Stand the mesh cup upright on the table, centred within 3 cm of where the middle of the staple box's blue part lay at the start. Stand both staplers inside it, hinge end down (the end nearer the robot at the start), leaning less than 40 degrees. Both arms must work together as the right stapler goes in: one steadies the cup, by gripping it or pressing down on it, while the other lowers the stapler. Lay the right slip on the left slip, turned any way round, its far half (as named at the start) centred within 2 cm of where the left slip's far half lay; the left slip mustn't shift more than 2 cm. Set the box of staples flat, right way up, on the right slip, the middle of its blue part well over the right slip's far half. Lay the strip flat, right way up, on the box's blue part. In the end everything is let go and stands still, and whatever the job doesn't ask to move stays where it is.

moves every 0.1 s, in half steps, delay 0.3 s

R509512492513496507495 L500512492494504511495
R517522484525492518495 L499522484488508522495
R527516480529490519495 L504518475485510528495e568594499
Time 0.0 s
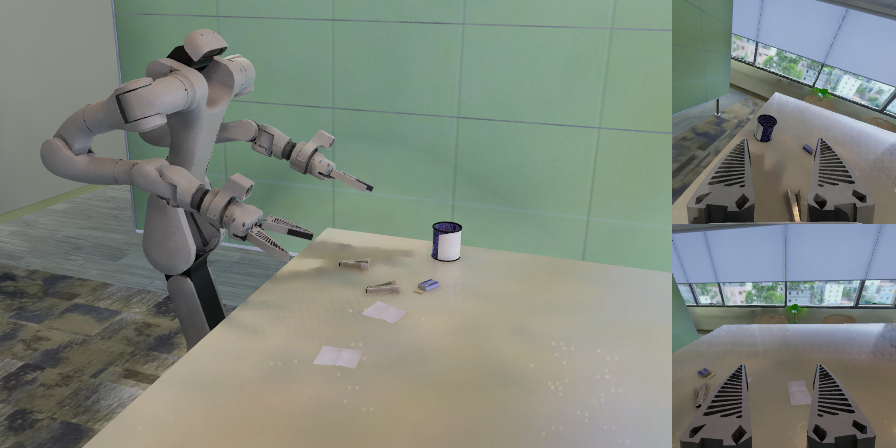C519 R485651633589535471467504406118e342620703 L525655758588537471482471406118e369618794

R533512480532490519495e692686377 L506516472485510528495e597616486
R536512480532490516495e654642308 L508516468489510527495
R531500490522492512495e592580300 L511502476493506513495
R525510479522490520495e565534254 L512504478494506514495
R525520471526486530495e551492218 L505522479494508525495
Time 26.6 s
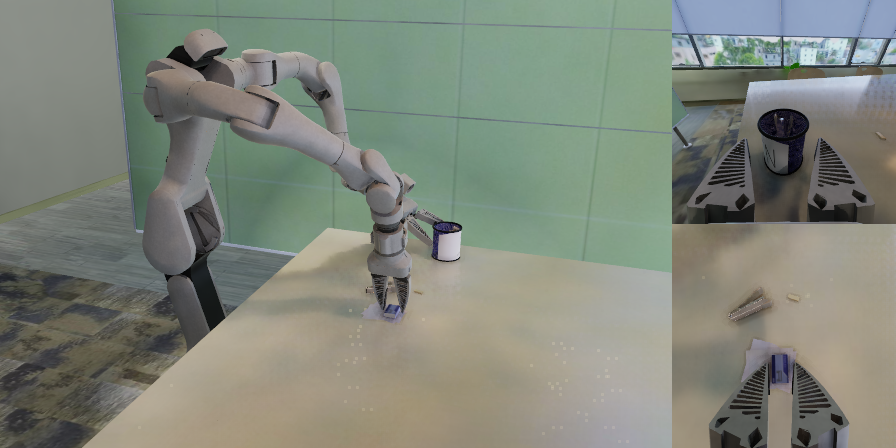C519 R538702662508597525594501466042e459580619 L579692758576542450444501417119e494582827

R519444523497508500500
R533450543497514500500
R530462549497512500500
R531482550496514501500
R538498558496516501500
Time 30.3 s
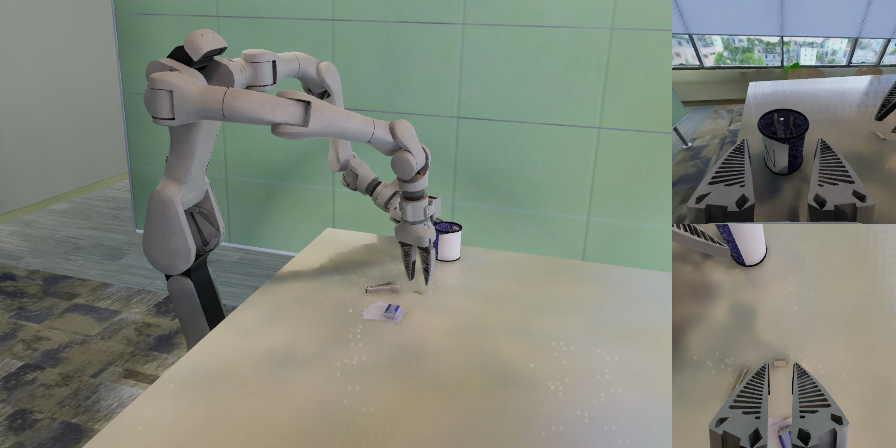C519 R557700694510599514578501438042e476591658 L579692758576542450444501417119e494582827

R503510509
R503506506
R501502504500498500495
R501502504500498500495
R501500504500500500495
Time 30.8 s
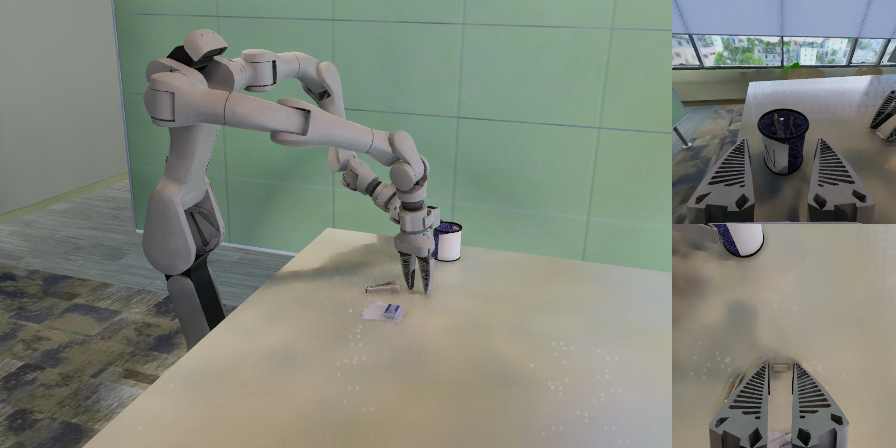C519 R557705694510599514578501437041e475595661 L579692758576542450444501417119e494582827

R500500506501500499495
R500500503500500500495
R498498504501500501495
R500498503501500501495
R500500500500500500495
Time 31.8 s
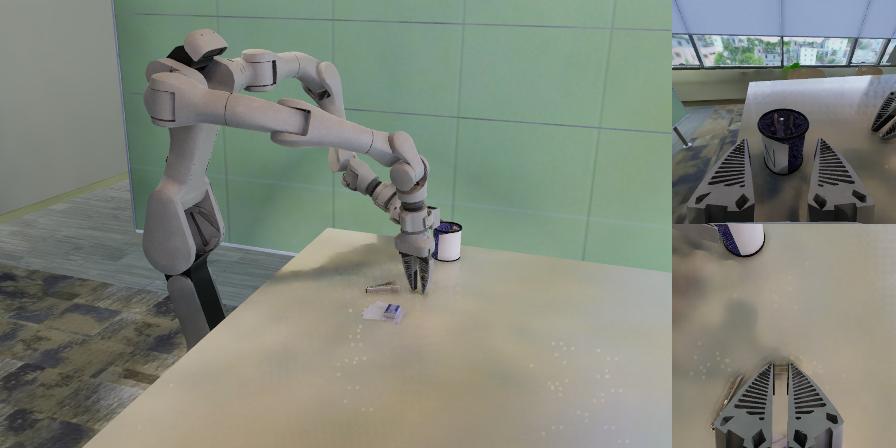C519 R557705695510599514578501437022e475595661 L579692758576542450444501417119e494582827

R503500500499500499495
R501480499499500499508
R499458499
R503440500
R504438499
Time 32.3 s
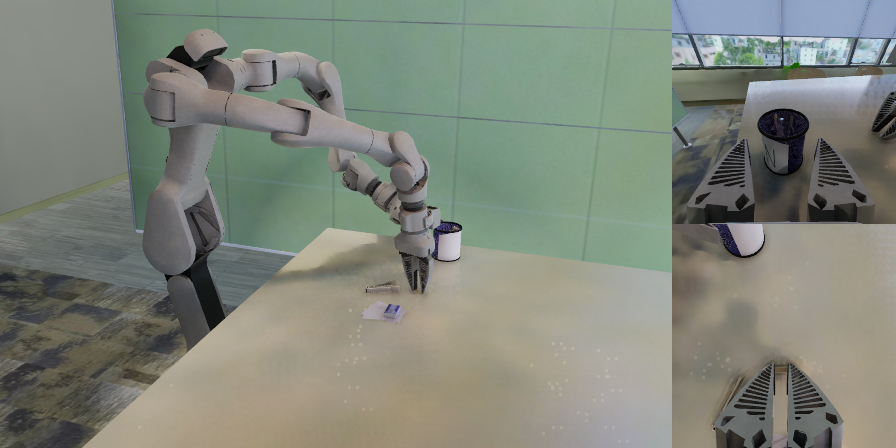C519 R557704695510599513578500438022e475594661 L579692758576542450444501417119e494582827

R506460500
R504482499
R501492501
R501494501
R500494503
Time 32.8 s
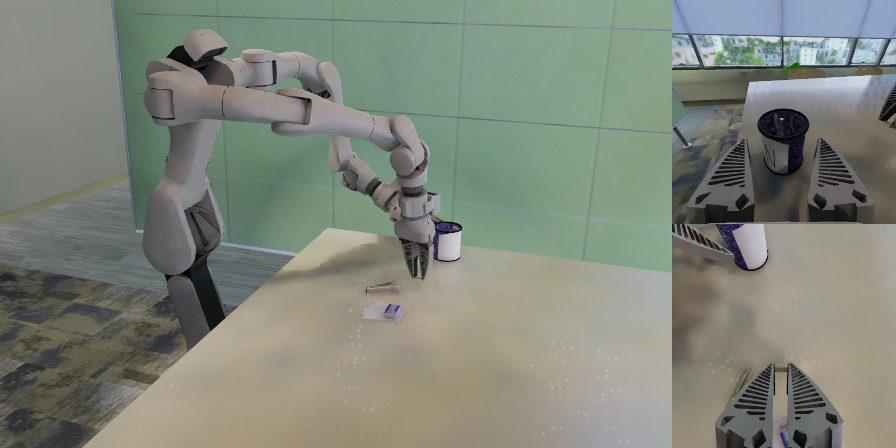C519 R557695695510599513578500438022e476589657 L579692758576542450444501417119e494582827

R500494503
R500496503
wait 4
R491498479500506500500
R479496457500514500500
R469496435500518500500
R464498427500520500500
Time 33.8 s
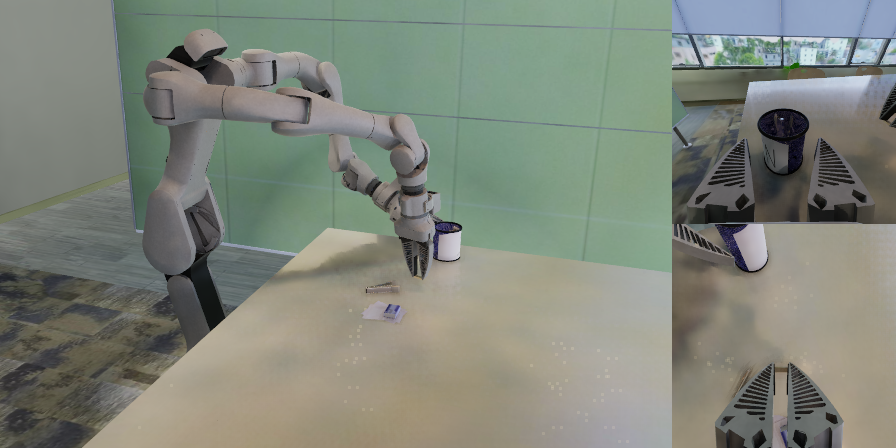C519 R556694694511598514577501436022e476588654 L579692758576542450444501417119e494582827

R468498434500518500500
R466502435500516503500
R461504435500518503500
R466504441500518503500
R464512441501516501500
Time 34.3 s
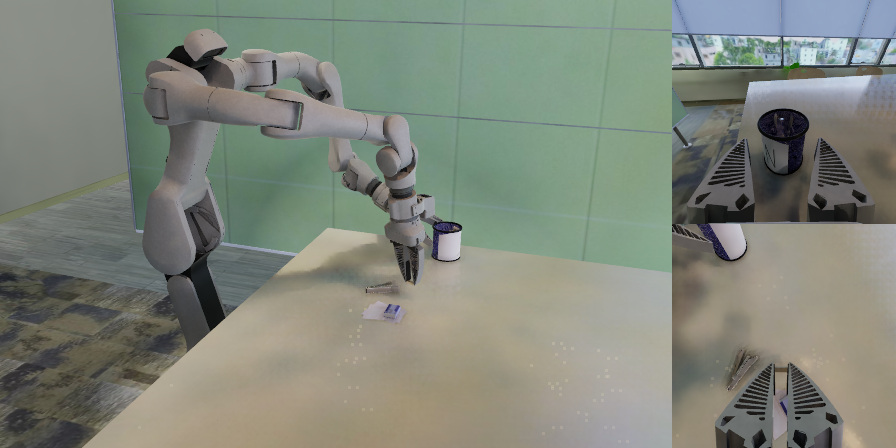C519 R549692678513598512565500424022e470587637 L579692758576542450444501417119e494582827

R462518437500516500500e463500444
R467518451499512501500e473492460
R485522464500508500500
R492532474
R491536481
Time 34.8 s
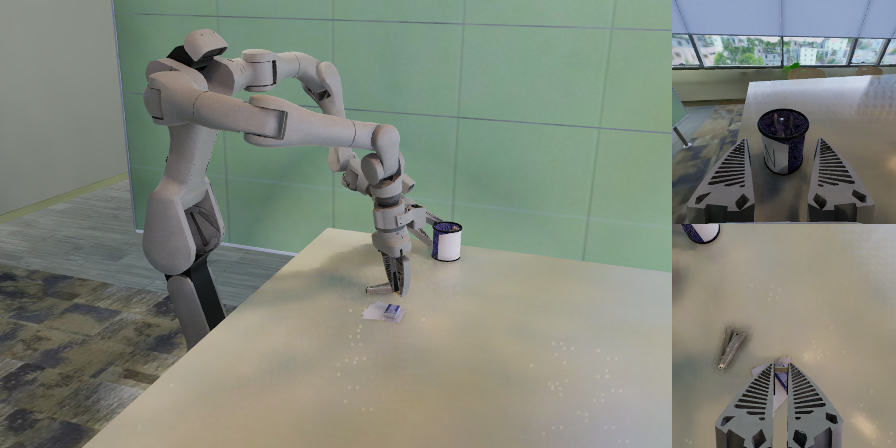C519 R541695665513599510555501417022e464587627 L579692758576542450444501417119e494582827

R493528493
R497516497500500500514
R499512496499500499514
R499510496497500500509
R497508500e501494501
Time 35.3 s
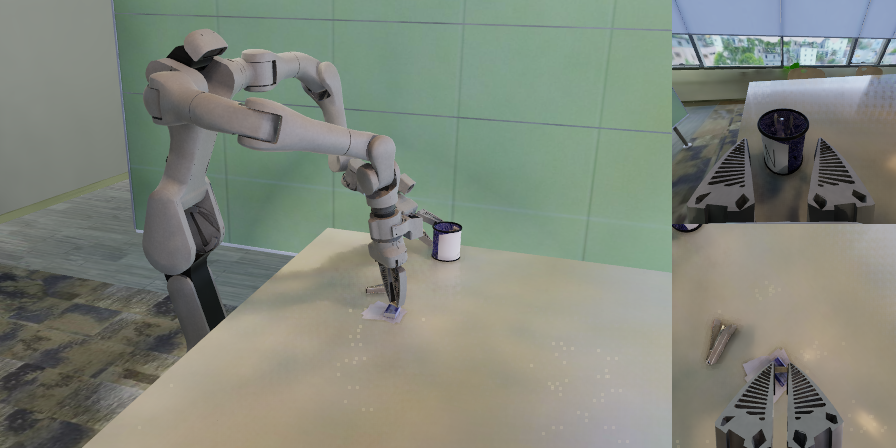C519 R540699662514598511553501416030e462588624 L579692758576542450444501417119e494582827

R496506501e503492500
hold
hold
R500480503
R498456504
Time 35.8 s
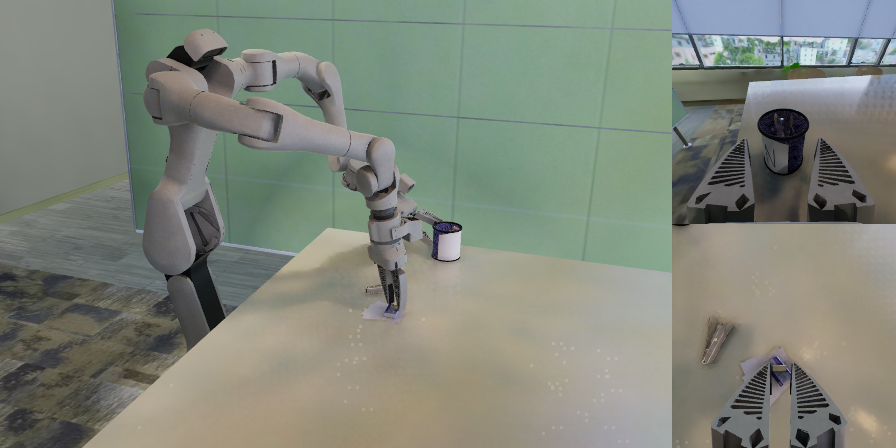C519 R540700662514599510553500415035e462587624 L579692758576542450444501417119e494582827

R502444531500510503519
R505444561498518504519
R504474574496518507510
R502502572496516507500e539492562
R501514568496516507500e534494559
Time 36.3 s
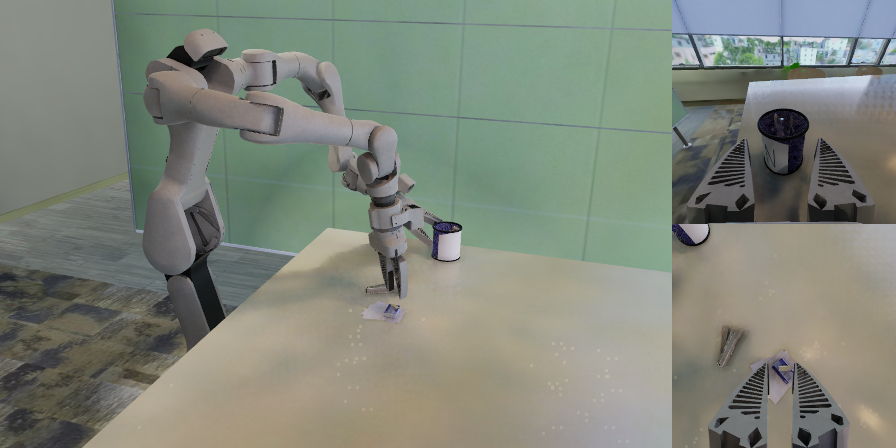C519 R541689671513599509546502411052e466585629 L579692758576542450444501417119e494582827

R512506565494516503500
R511504561497514503500
R506510553497512503500
R502512540497512503500
R499510523497506503500
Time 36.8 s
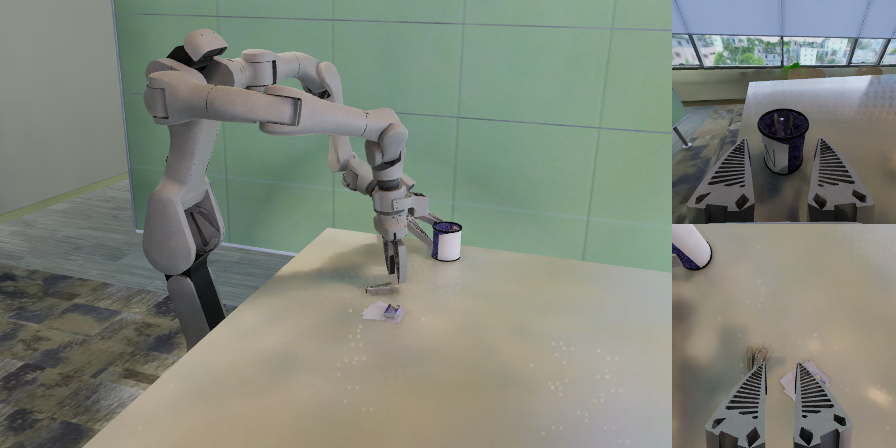C519 R542690686510599505534502406053e473584641 L579692758576542450444501417119e494582827

R500510517497504503500
R497510517498506504500e508494523
R495508518500506503500e505492520
R507498516
R505500509497504500500
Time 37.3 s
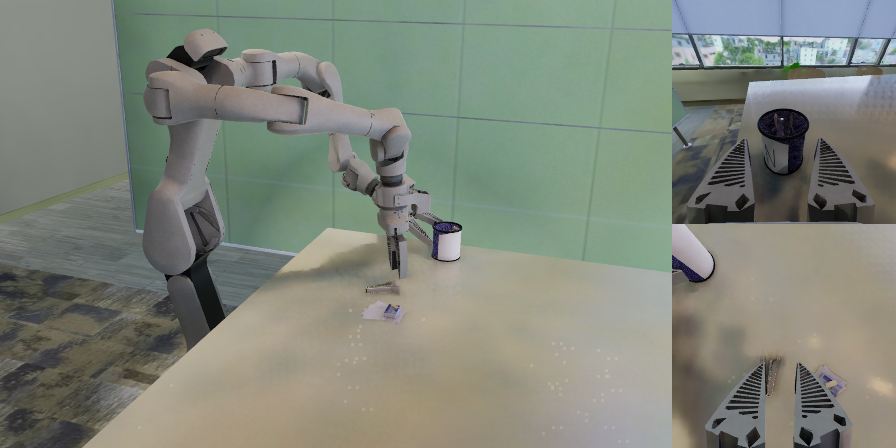C519 R541693693507600504527502404053e475586650 L579692758576542450444501417119e494582827

R503502509
R500504508
R494506508499502501500
R494506505
R499506501499504501500
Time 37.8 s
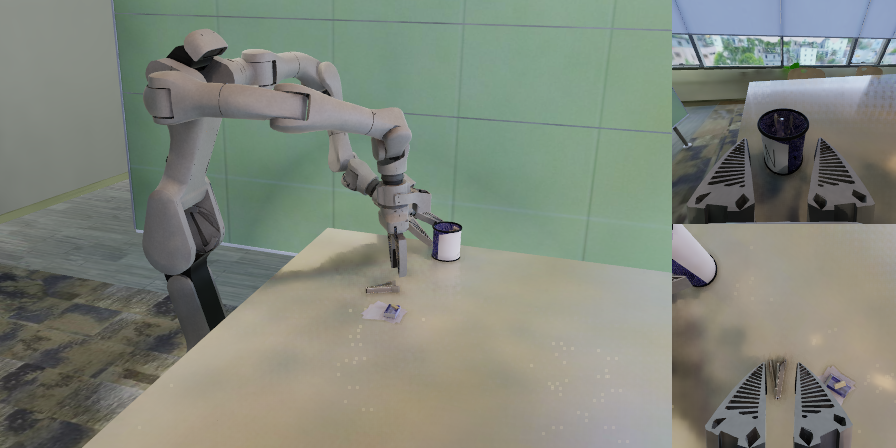C519 R543692698508600503525501403053e476586654 L579692758576542450444501417119e494582827

R499506499
R497506497
R496506496
R496506496
R497504497
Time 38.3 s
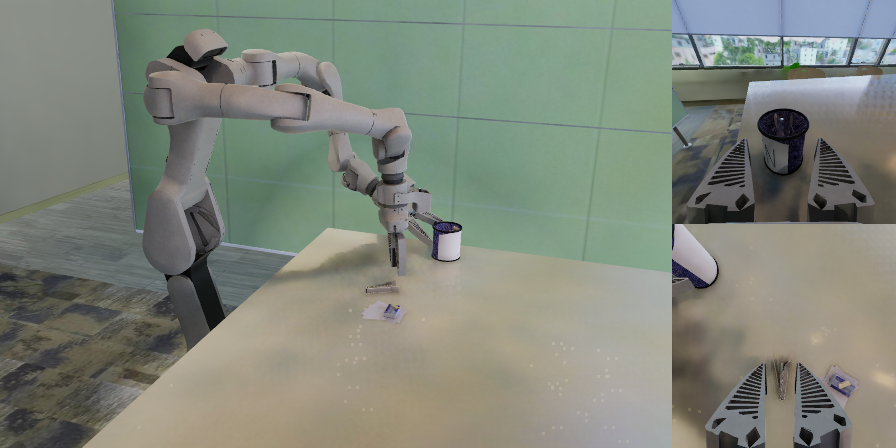C519 R543692699507600503523501403053e476586655 L579692758576542450444501417119e494582827

hold
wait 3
R500518500 L504504496
R501536501 L509506492
R503548500 L512506492
R503548500 L513506493
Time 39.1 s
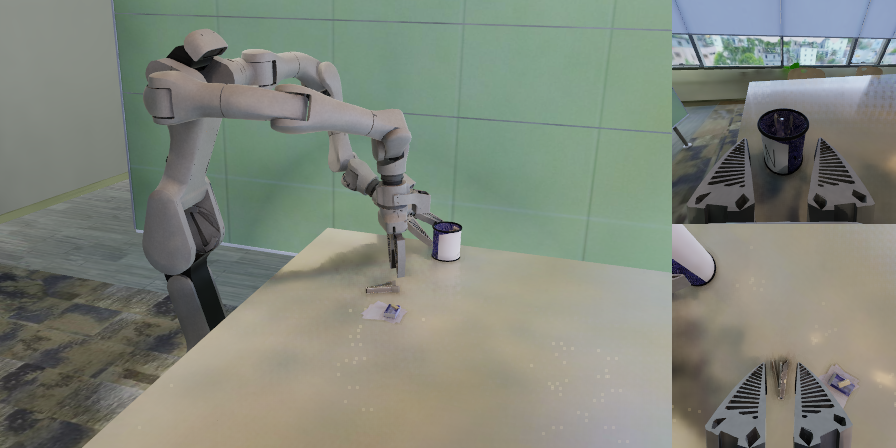C519 R542695699507600503523501403053e476588656 L579693758575542449444501417119e495582826

R503536500 L513506493
R503524500 L513504490
R503514500 L513504490
R503508497 L513504490
R503504497499500499495 L506504495500500500495
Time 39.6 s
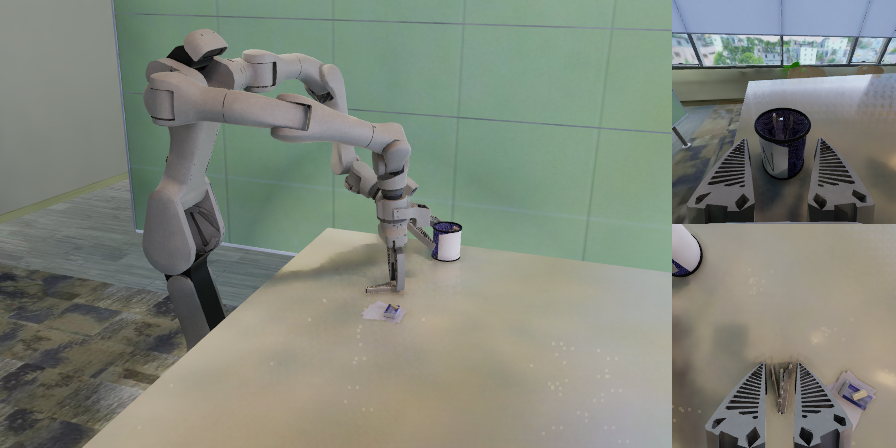C519 R542703699506600503522502403053e476592658 L582694756575542450444501417119e497583824

R503502497499500499495 L503500497500500500495
R502500496500500500491 L503498500499500499491
R501500499500500500491 L503498500499500499491
R500500497499498501491 L501498499500500500491
R500500497497498500491 L501498499500498500491
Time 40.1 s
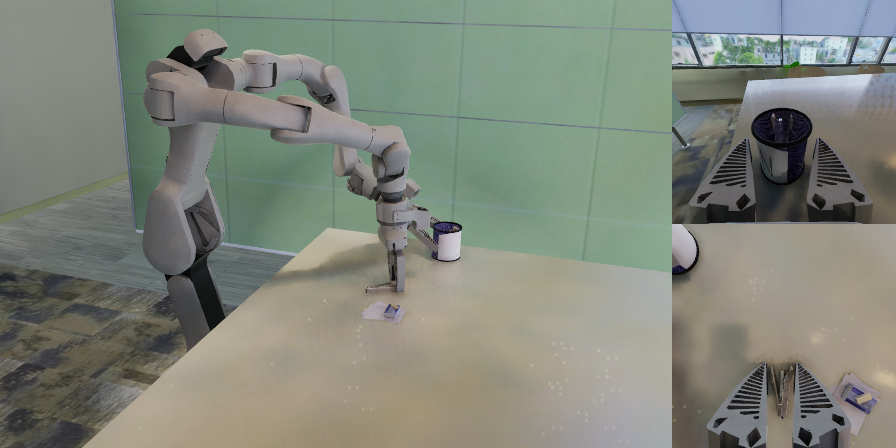C519 R543704699507600503522501402042e475593659 L583695755575542450444501417108e499584822

R500500497499500499491 L503498500500498500491
R500500500500500500491 L501500501500500500491
R500500500501500501495 L500500500500500500491
R500500500500500500495 L500500500500500500491
R500500497500500500495 L500500500500500500491
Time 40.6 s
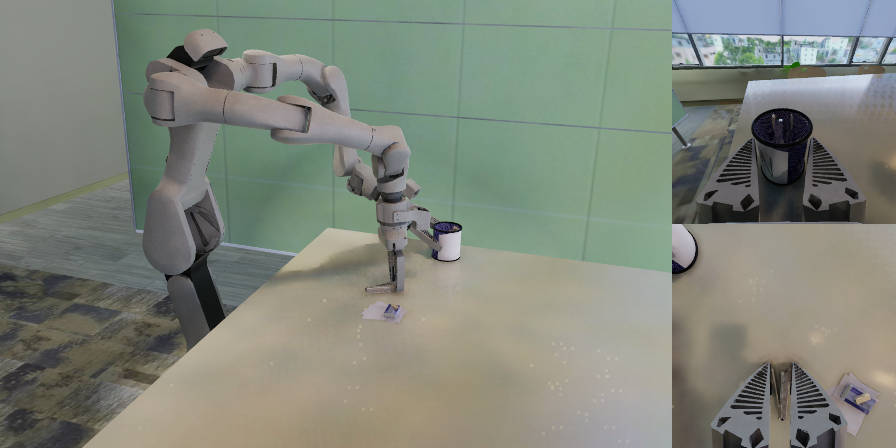C519 R543704699507600502522501403035e476593659 L583695755576542450444501417094e499584822

R503498500500500500506 L500500500500500500495
R501500499 L500500500500500500495
R500474500 L497492491503502506495
R501448501 L495486483508504512506
R511424506504500493500 L494480470508508512500
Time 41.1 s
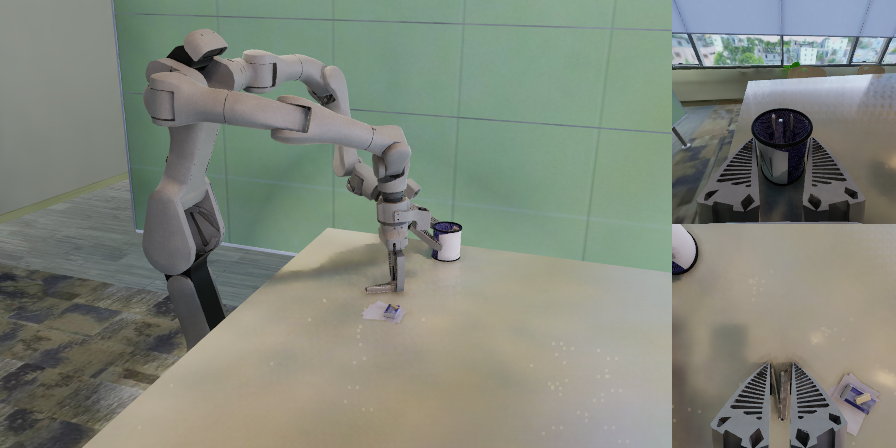C519 R543704699507600502523501403035e476592658 L583695755576542450444501417093e498583822

R520418506507500487500e498446433 L494476459505510509500
R525416504508502485500 L493478457505512506500
R518444502505502490500 L495484472504508504500
R521444505507502487500 L494490464501510501500
R527432511510500482500 L485496449500514500500
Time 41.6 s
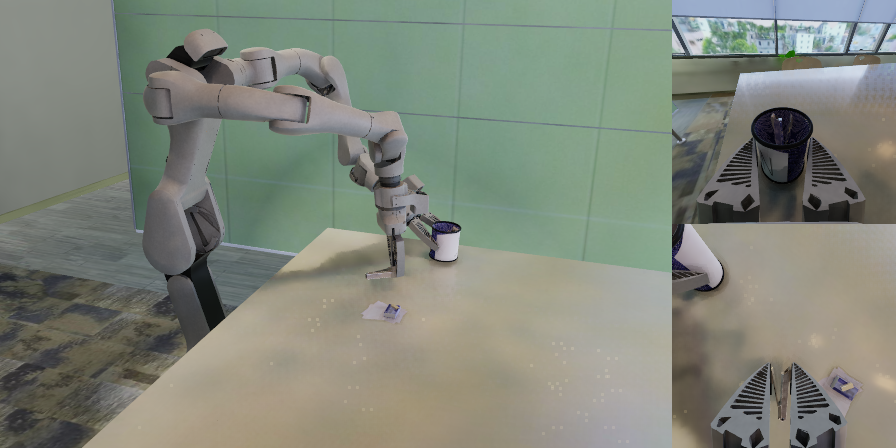C519 R544690699512599504524502403035e475585649 L580693749568552448439501421093e498576824

R534418509512500478500 L481498439500516500500
R527446499508500485500 L484500460500512500500e506506495
R528448501506502483500 L480500453500514500500e506506492
R532434508509500478500 L472508441500516500500
R537422510512500475500 L468506428500520500500
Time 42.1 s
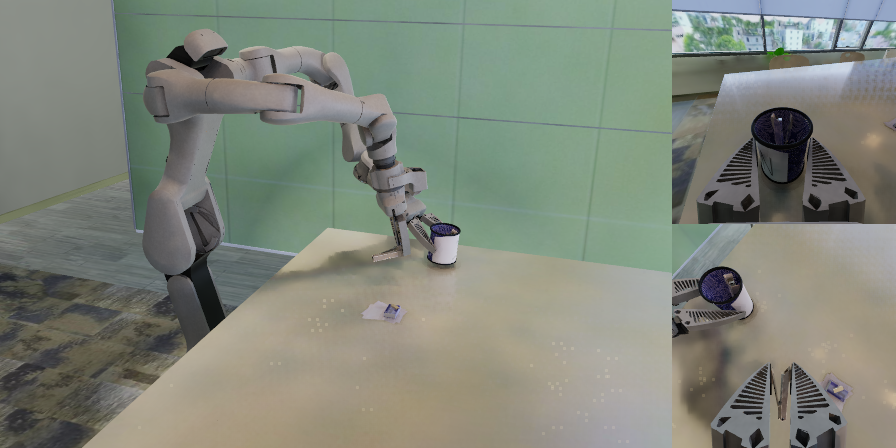C519 R548677701523597511525505403035e471577637 L578691738563552442432501427093e500574821

R535434505512500475500 L470502424500522500500
R535442508512500475500 L474500426500522500500
R532448508513500476500 L472502427500522500500
R534456509512500475500 L471504428500520500500
R535464511513500474500 L471504428501520499500e513508476
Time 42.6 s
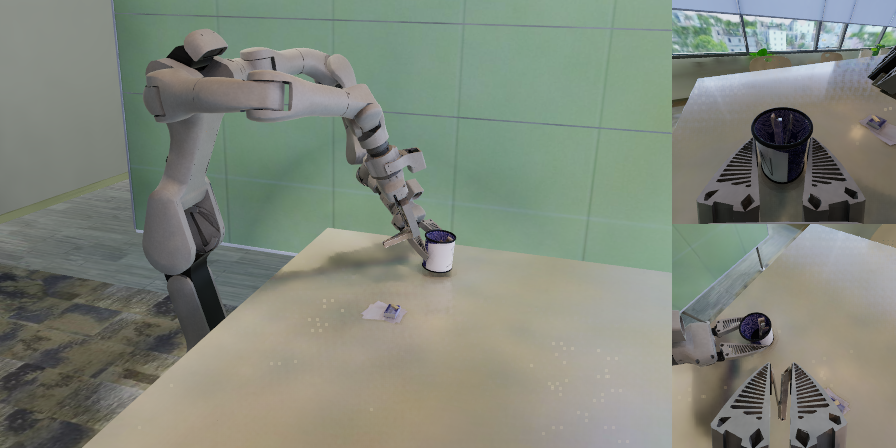C519 R554664703541589519527508404035e466575627 L572691723553552433422501438093e504574816

R528474512512500478500 L476504443503516500500e508508485
R528480509513500476500 L474512455500514500500
R531480512515500475500 L477514458497514500500
R525486509513500479500 L481508463496512498500
R525492509512500481500 L488508473493508496500
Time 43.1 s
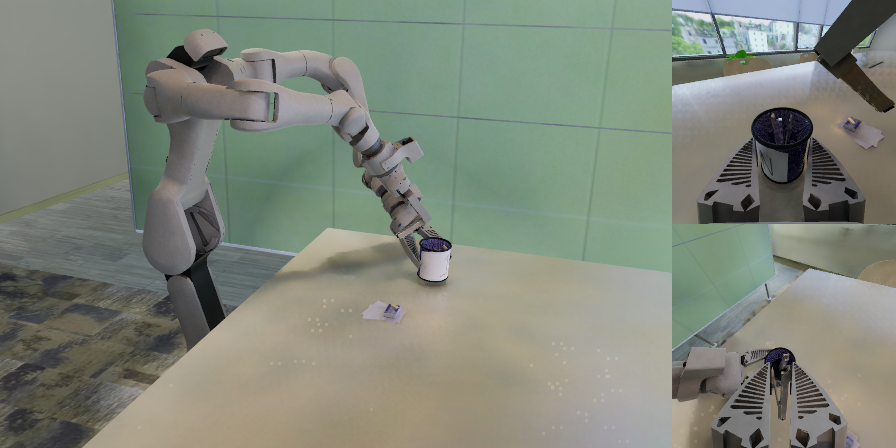C519 R563655706561574529530512405035e458580618 L566692706543552426413501450093e508577810

R527496508511500479500 L489510480492506494500
R521502508510500482500 L489514486492506497500
R513502505507500487500 L490510490494504497500
R511502503507500490500 L493506496496502498500
R513502505506500489500 L497504497496502498500
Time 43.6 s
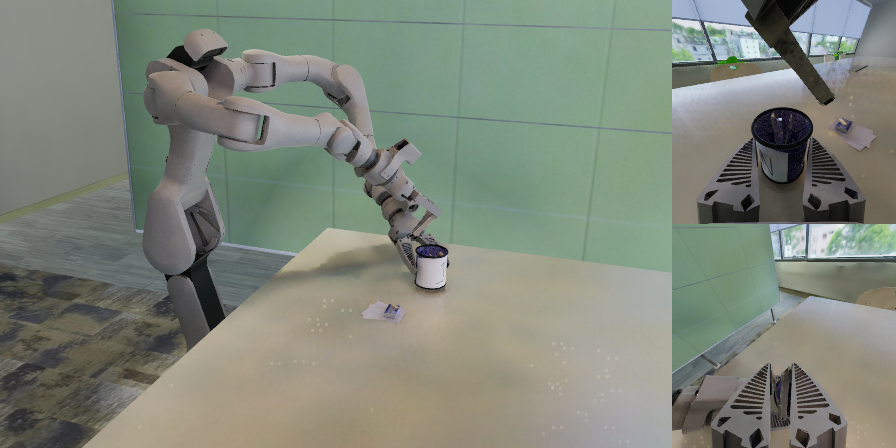C519 R569653708572560535533514407035e453587614 L564693701540546421411501455093e509581806

R511504503505500490500 L499504499
R510504505506500492500 L496506498497502497500
R513500505506500492500 L497504497496502496500
R513502502505500490500 L497504497
R511502500504500493500 L496504498
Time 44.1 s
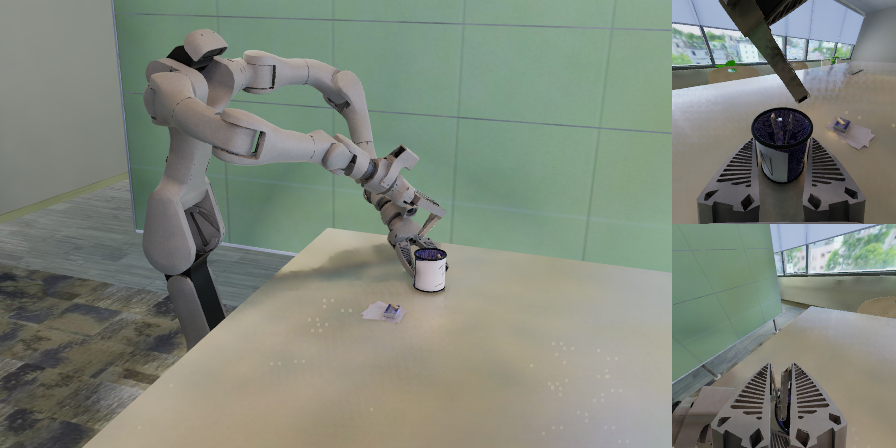C519 R571653709577552538535516408035e450592613 L564695701540543419410501456093e509585805

R506504497 L496504498
R504500496 L497502500
R504498499 L497502500
R504498499 L497502500
R504498499
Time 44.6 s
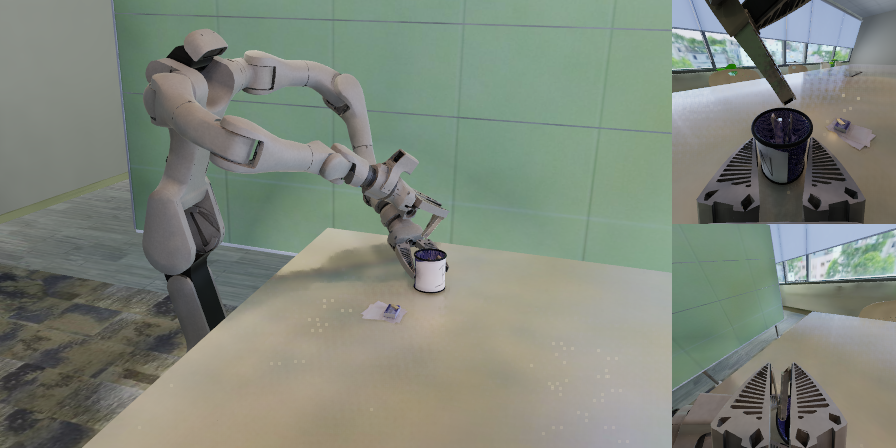C519 R572653710579548539536517408035e448595613 L564695700541541419410501456093e509587804

hold
hold
hold
hold
R497522497502500496500
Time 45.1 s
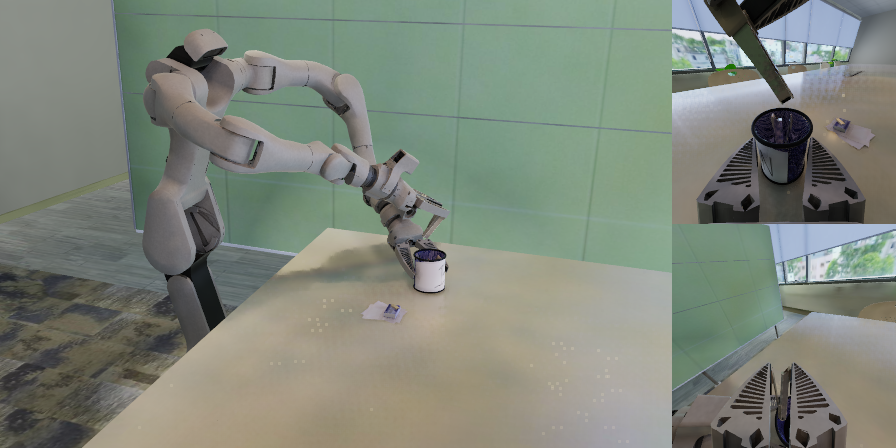C519 R573653709579547539536517408035e447598613 L564695700541541418410502456093e509587804

R497544494505502490500
R488570490508504485500
R481576488511506479500
R478566491510506485500e453578511
R478566491510504482500e451584521
R478570488512506475500
R479560492509504486500
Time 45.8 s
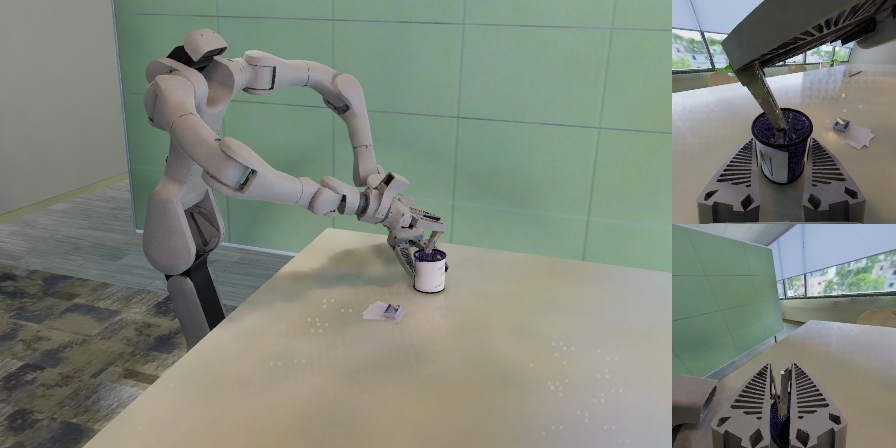C519 R571666708587530540536516408035e440611616 L564695700540541418410502456093e509587804

R483550502506502497500
R494536500504502496500
R496528501
R499516501
R501502501500500500514
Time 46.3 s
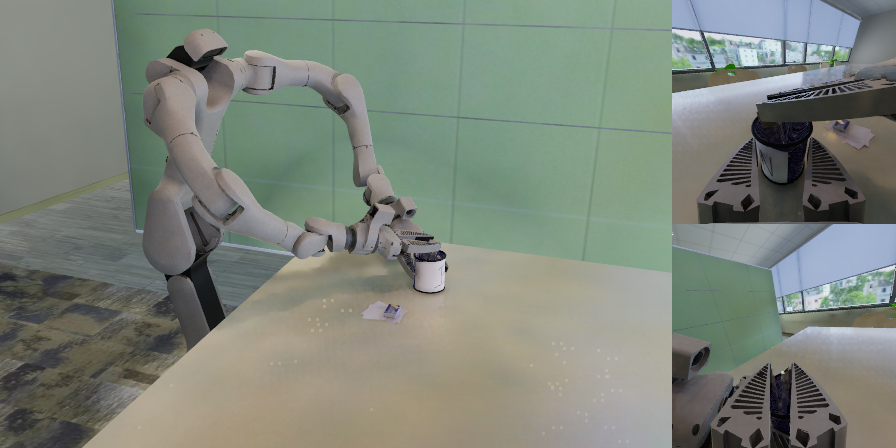C519 R568678706590519539536518408035e434623621 L564695700540541418410502456093e509587804

R501502499500500500510
R501500499500500500506
hold
hold
hold
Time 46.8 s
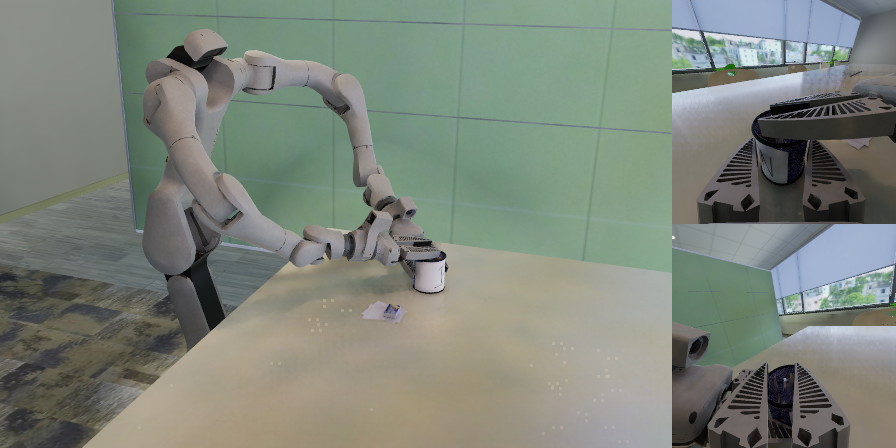C519 R568679706590518539536518408045e433626622 L564695700540541418410502456093e509587804

R493482496 L500500500499500501524
R485466492 L500500500499500501524
R475448485 L503496500497498500515
R465442481 L506494497
R471448481e466476466 L504494499
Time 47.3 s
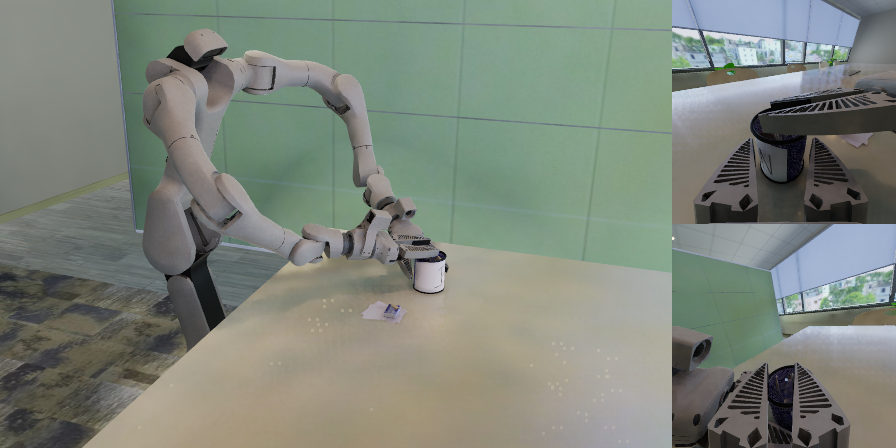C519 R565674706590518539536519408045e431623619 L563696701540542418410501457114e509588804

R469448479e461478468 L504496499
R457452478 L503496500
R461458479 L501498499
R469458479 L494492514
R469460482 L486486529
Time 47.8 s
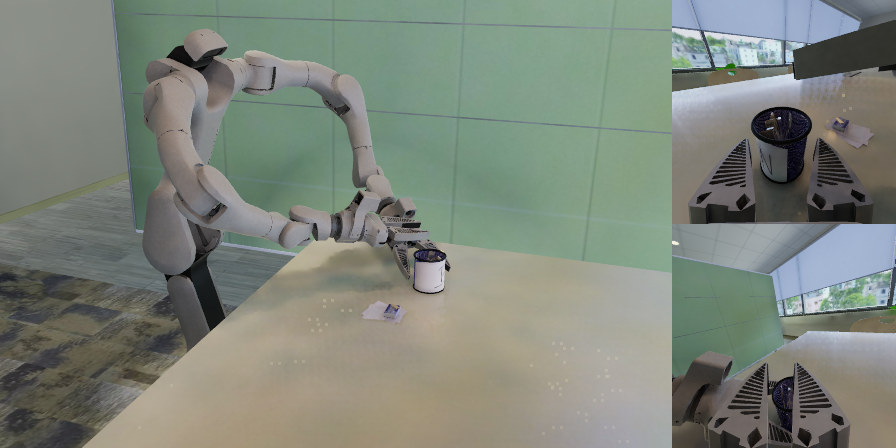C519 R556661703590518539536519409045e424617611 L564695700540541418410501456115e508587806

R482474487 L478470543
R496492493 L477456549
L485460539
L489460529
L488462525
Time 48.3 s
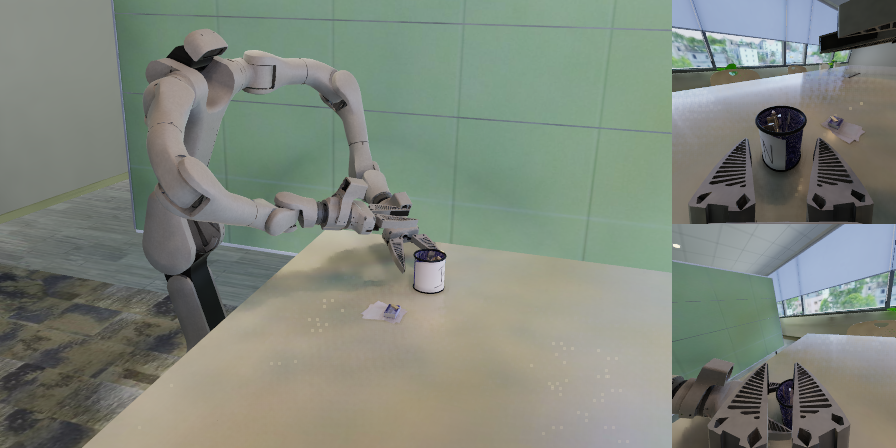C519 R551655700590518539536518408045e419612607 L559691708541541418410500456115e506584811

L489462521
L491468517
L493476513
L493482510
L493484507
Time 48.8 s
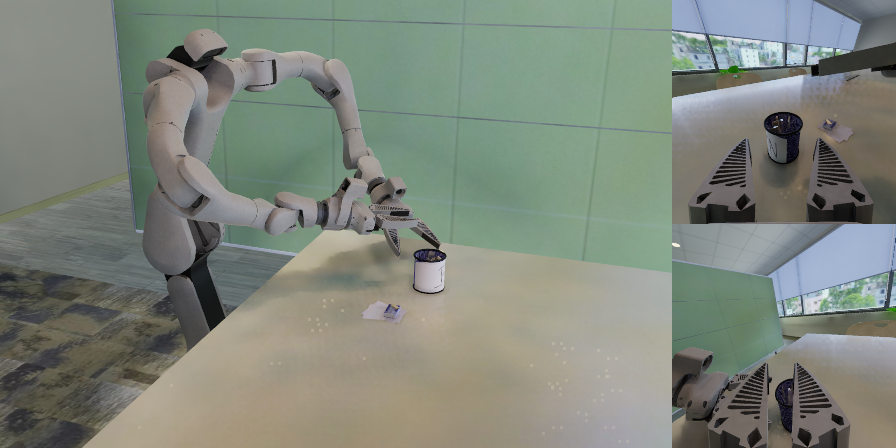C519 R551655700590518539536518408045e419612607 L557683715541541419411500455115e500578821

L493486504
L493488504
L491492503e497486503
L493492504e499486501
L499482499
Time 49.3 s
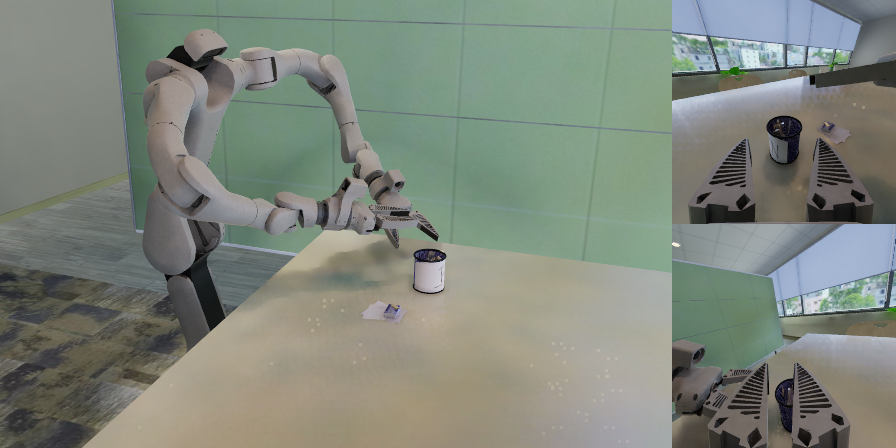C519 R551655700590518539536518408045e419612607 L556679717541541419411501455115e497575825

L500484500
L494494500
L494500500
L494502497
L494502497
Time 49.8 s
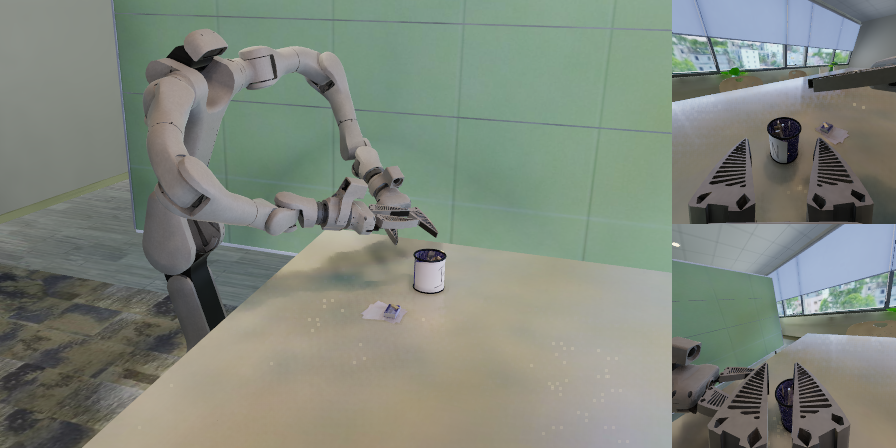C519 R551655700590518539536518408045e419612607 L556677718541541419411501455115e496573826

L494502497
L494502500
L494502500
hold
hold
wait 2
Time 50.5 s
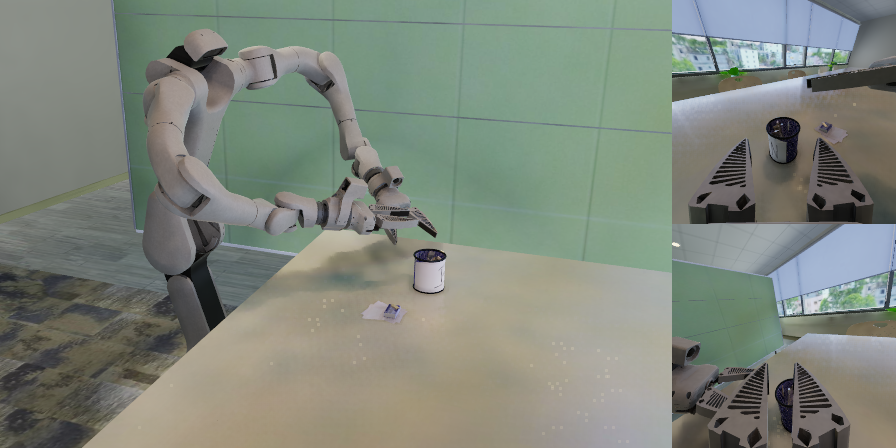C519 R551655700590518539536518408045e419612607 L555678718541541418410501456115e496573826

hold
hold
hold
hold
hold
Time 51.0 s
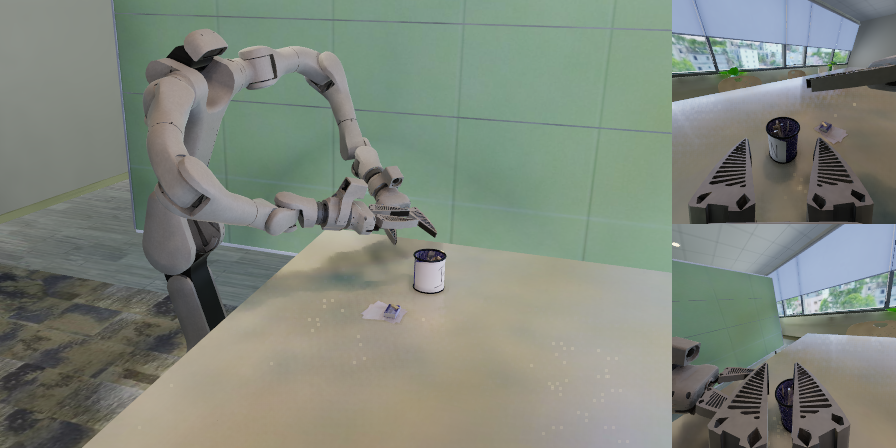C519 R551655700590518539536518408045e419612607 L555678718541541418410501456115e496573826

hold
hold
hold
hold
hold
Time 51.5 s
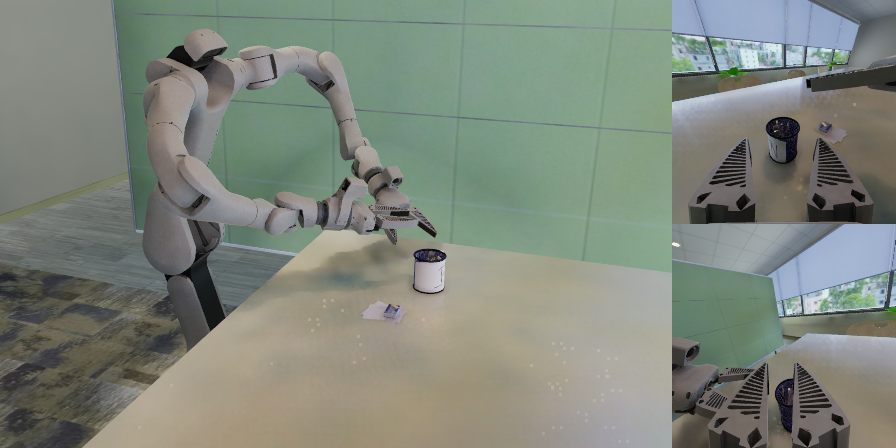C519 R551655700590518539536518408045e419612607 L555678718541541418410501456115e496573826

done
